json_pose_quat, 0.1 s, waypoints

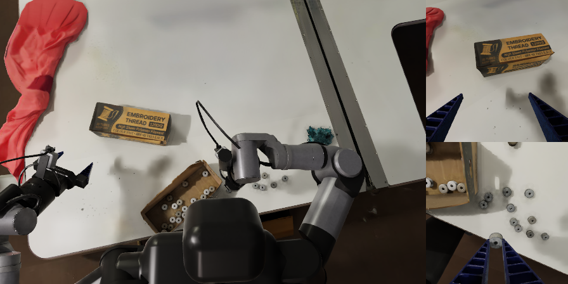R 257 -116 139, 0 0 -100, 64 -77 0, 20. L 339 417 222, 74 -31 -60, -39 -92 -1, 103. Camera 71 -1 1221, 29 -2 -96, -5 -100 1
{"right": {"position": [0.257, -0.116, 0.139], "rotation": [0.001, 0.940, 0.342, -0.002], "gripper": 0.020}, "left": {"position": [0.339, 0.417, 0.222], "rotation": [0.087, 0.875, -0.179, 0.440], "gripper": 0.103}}

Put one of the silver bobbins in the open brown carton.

{"right": {"position": [0.264, -0.068, 0.139], "rotation": [0.001, 0.940, 0.341, 0.001], "gripper": 0.009}}
